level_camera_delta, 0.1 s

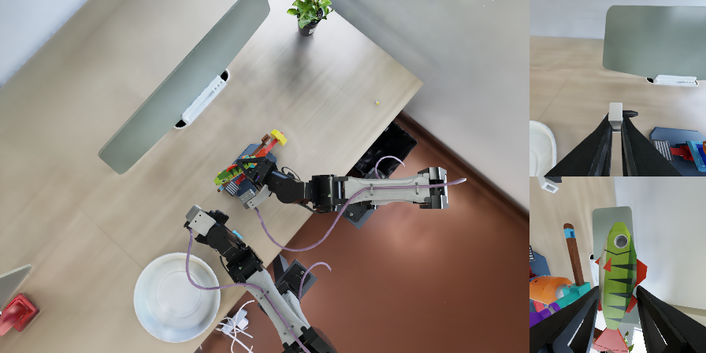R -57 851 110, -84 33 42, -21 -93 32, 47. L -210 959 -10, -71 43 55, 60 -3 80, 10. Camera 1176, 0 100 10, 100 0 0

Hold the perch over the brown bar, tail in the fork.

R499477493518485513456 L518476505497510498490
